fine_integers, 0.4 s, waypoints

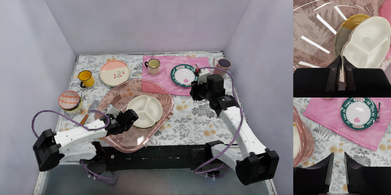R 297 -217 193, 75 31 -58, 37 -93 -2, 24. L 178 129 76, 60 -1 -80, 63 -61 48, 4. Camera -183 16 952, 51 2 -86, 0 -100 -3
29661,-21705,19310,-25936,-4807,-13332,2397,17829,12893,7607,24541,11983,8190,432

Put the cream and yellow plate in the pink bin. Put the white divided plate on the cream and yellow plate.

32387,-24444,23001,-24576,-4812,-15953,2376,18212,13738,3625,24910,12140,8985,0
